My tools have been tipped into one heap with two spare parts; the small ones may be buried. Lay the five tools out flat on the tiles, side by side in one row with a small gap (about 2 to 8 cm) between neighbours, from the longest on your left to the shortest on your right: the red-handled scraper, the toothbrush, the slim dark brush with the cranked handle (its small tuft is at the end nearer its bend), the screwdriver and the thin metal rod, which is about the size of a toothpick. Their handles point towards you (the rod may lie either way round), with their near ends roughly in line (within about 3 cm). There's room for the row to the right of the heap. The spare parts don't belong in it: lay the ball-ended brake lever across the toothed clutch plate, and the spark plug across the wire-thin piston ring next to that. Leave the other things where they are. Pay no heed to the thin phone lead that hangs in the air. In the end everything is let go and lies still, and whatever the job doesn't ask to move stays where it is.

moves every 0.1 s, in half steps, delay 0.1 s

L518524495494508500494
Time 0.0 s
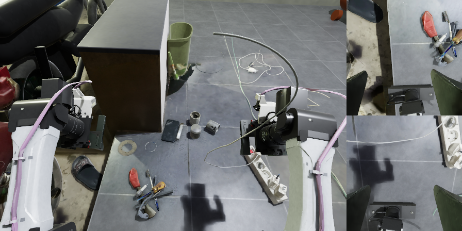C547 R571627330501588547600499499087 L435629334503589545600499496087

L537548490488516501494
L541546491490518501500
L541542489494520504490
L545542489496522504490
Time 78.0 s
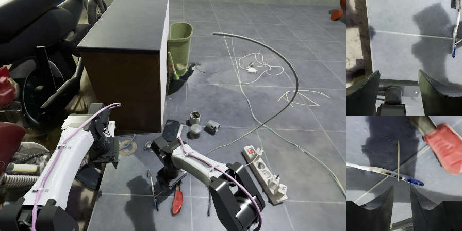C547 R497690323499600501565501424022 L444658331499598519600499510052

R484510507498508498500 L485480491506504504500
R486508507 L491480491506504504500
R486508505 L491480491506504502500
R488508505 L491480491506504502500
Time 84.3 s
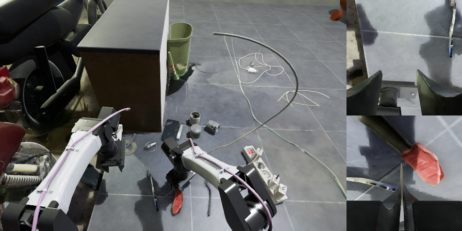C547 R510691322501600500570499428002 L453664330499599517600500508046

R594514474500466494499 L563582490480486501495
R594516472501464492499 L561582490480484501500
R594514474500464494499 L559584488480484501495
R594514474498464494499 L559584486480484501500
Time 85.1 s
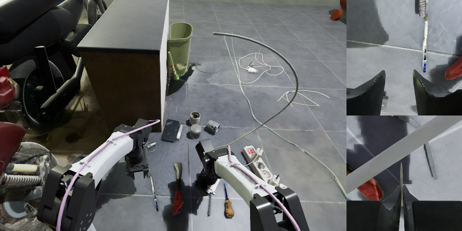C547 R539690317503600506586501449002 L473683332498600506598501519037

R590516470498462496499 L556562496486486497493
R590516470498460496499 L546550497488486495493
R586516469498460496499 L540540503492488496500
R582514471498460498499 L532528502494492496500
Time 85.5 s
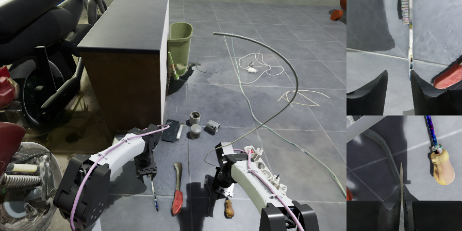C547 R553690315504600508592500460002 L479689332497600502597502524031

R582514471498458500499 L522522497494496496500
R578516471498460500499 L516518497494498498500
R576522471496458502499 L514516497
R572528468496458504499 L512516497
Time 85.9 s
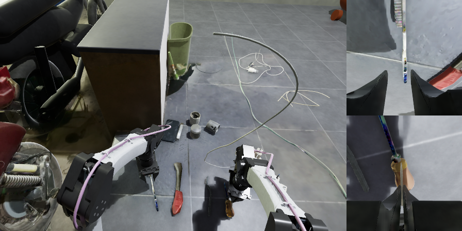C547 R570690313505599511597498475002 L481690333498600502596501527031

R566530470494458506499 L512518495
R548550473494464508499 L510514495
R529566480493470510499 L506508496
R511574477491476511499 L504504498
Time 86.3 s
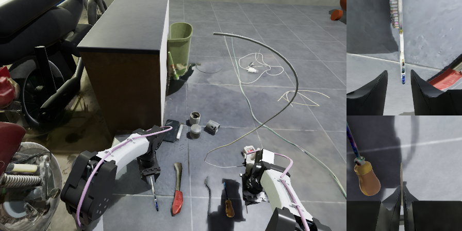C547 R582694311505599514599496488002 L482692332499600499596501526031

R498560476489482511499
R489552479491488509499
R485550483493492510499
R483552481491496511499
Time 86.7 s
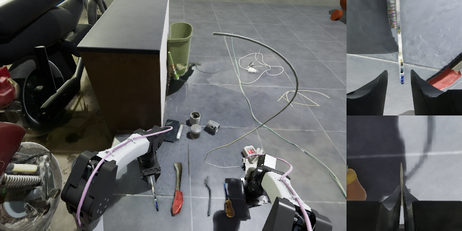C547 R584699311504599513600496495002 L482692332499600499596501526031

R481546479491498511499
R483534485493498510499
R483522491495496510499
R484516495498496508499
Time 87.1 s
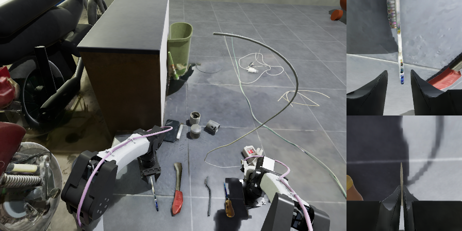C547 R584702311504599513600497495002 L482692332499600499596501526031

R486514501499496508499
R486512503499496508499
R488512503500496506499
R488512501500498506499
R488512501500498506518
R488512501500498506518
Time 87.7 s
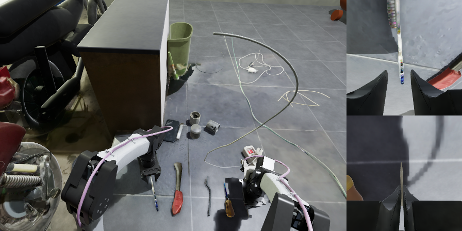C547 R584702311503599513600497496005 L482692332499600499596501526031

R488512501498498506514
R488512499498498506500
R488512499498498506500
R490510499498498506500
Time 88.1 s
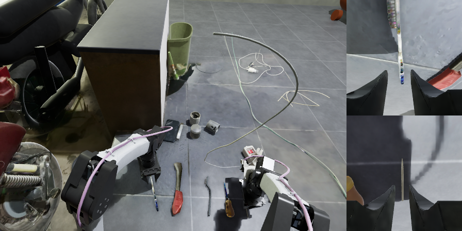C547 R583702311503599513600498496019 L482692332499600499596501526031

R492508498
R494506496
R496502498
hold
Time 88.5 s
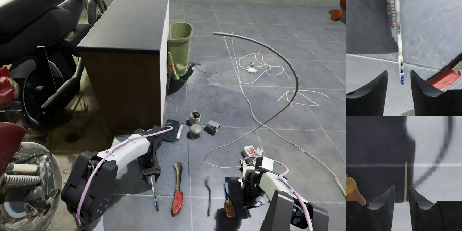C547 R582703311501599513600500496019 L482692332499600499596501526031

hold
hold
R500502496
R500502496
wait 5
R504476506502500498500 L494522494
R507454512506500498500 L493538490496498502500
R513440523510500495500 L489544483494498504500
R520430539517500491500 L491540487494498504500
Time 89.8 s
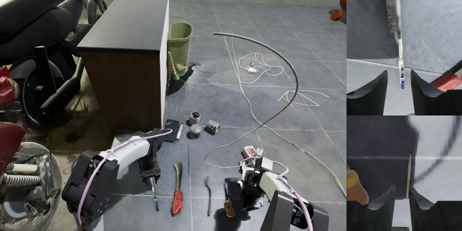C547 R581702309499600509600501497019 L482696331499600499596501526031

R519434541519500491500 L493530492
R516452531514500493500 L494518496
R509460519508500497500 L498512500
R505460510506500498500 L500508506502498498500
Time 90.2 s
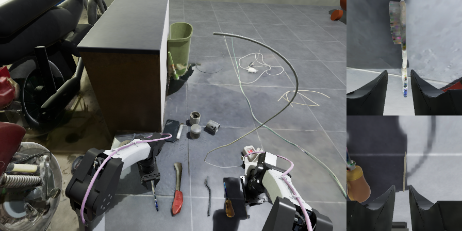C547 R582696311500599512600500497019 L481701330498600497596503526031

R505460510506500496500 L501510508
R507460512508500497500 L502508506
R507460510508500497500 L500508506502498498500
R507460510508500497500 L501508508
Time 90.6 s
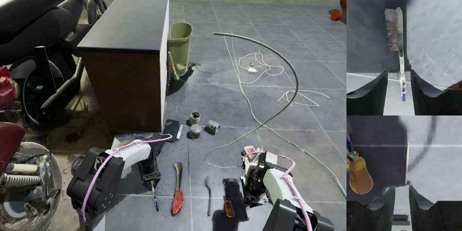C547 R581694309499600509600501497019 L482703331499600499596502526031

R507462512508500497500 L502506506
R509466517508500497500 L500504502
R509470519510500495500
R511472521510500495500
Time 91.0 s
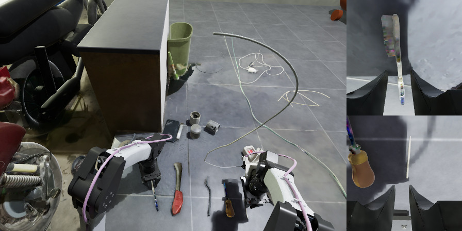C547 R581692309499600508600502497019 L482704332499600499596501526031

R509474519510500495500
R509474517510500497500
R509474517510500497500
R509478517508500497500
R505488510
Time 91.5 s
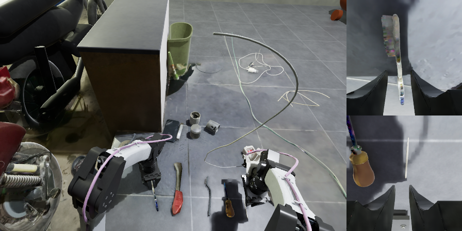C547 R582690310500599511600500497019 L482704332499600499596501527031

R502496502
hold
hold
L500500500500500500470
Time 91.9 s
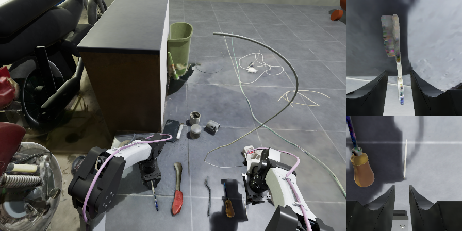C547 R582689311500599513600500497019 L482704332499600499596501527031

L500498500502500500470
L505464514506500498488
L510428527510500495500
L507420518508500497500
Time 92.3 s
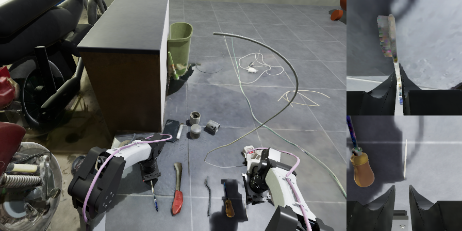C547 R582689311500599513600500497019 L482703331499600498596502527006

L503420508506502496500
L502442504506502498496
L505460510508502497496
L507466516510500497496
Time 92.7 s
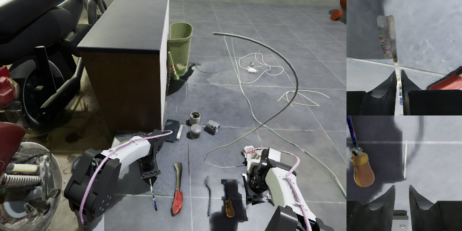C547 R582689311500599513600500497019 L481697330498600496596503527006

L507466516510500497496
L507466518510500497496
L507466518510500495496
L505472516510500497496
L503484508
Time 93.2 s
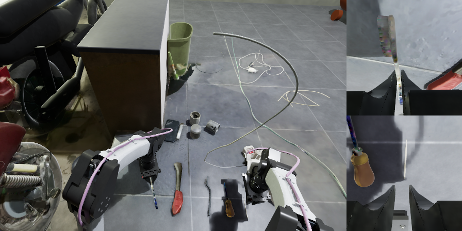C547 R582689311500599513600500497019 L482694331499600499596501527006

L500494502
hold
hold
L530496504502506498496
L560490508504512496496
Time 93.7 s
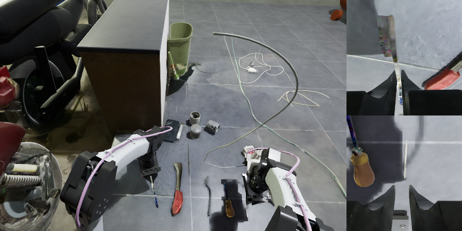C547 R582689311500599513600500497019 L483692332500600501596500527006

L577490511504516496496
L582504499500516500496
L581518489494514504496
L583522485494514504496
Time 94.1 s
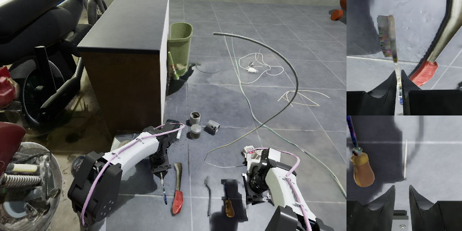C547 R582689311500599513600500497019 L497688334503600505599496517006

L563522490494510504496
L563520490494510504496
L569520488494512504496
L583520487496514502496
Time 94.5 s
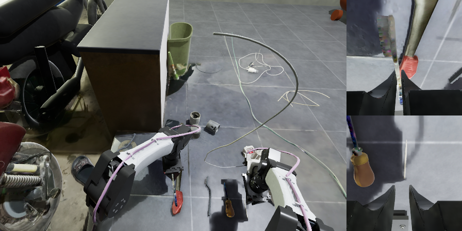C547 R582689311500599513600500497019 L509687333504600505599496510006

L563522486496512504496
L563524488496512504496
L569528488494512506496
L583530487496516504496
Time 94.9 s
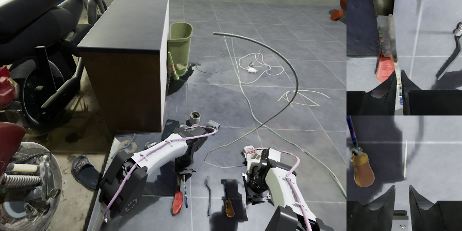C547 R582689311500599513600500497019 L519687332504600505600496503006

L559532486496512504496
L545554489496508504496
L541574493494508506496
L532578494494506508496
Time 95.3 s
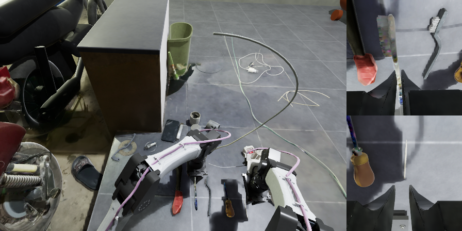C547 R582689311500599513600500497019 L530690331505600504600496496006

L513582483491504509496
L497572480491502509496
L485570479491500509496
L476576474487502513496
